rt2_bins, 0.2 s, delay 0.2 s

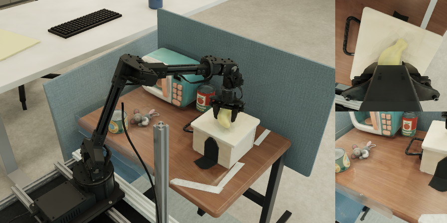R 375 -124 125, 0 -1 -100, 40 -91 1, 42. Camera -337 -606 734, 58 58 -58, 71 -71 0

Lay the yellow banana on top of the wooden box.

0 128 128 128 128 128 128 95
